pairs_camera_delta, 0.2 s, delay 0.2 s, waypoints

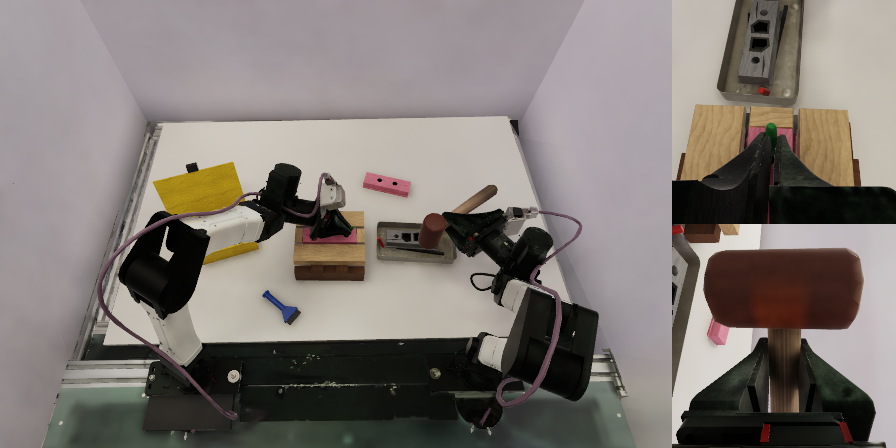R 255 -9 913, -55 -66 52, -6 -59 -81, 25. L 25 10 954, 95 15 28, 2 85 -53, 7. Camera 944, 0 -52 -85

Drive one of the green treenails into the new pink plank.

R: position x=+1 y=+0 z=+0 rotation rx=+0.2 ry=+0.0 rz=-0.1 grip=-25 | L: position x=-5 y=+3 z=+9 rotation rx=+1.3 ry=+0.3 rz=+0.0 grip=-3
